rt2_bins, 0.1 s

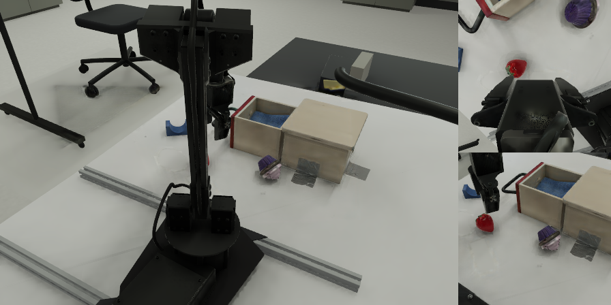R 209 109 121, -1 4 -100, -47 -88 -3, 51. Camera -289 -205 497, 70 39 -60, 49 -87 1

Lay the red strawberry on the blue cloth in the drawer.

0 128 134 122 127 131 90 0
